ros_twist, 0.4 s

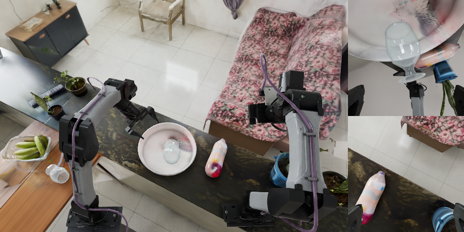R 278 -351 297, 44 0 -90, 0 -100 0, 90. L 317 83 170, -31 -60 -73, 69 -67 25, 90. Camera -136 -26 914, 57 0 -82, -2 -100 -2

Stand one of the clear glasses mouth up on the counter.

right_twist: {linear: {x: 0.000, y: 0.000, z: 0.000}, angular: {x: 0.00, y: 0.00, z: 0.00}}
right_gripper: {position: 0.090}
left_twist: {linear: {x: -0.009, y: -0.051, z: -0.042}, angular: {x: 0.08, y: 0.25, z: 0.03}}
left_gripper: {position: 0.090}
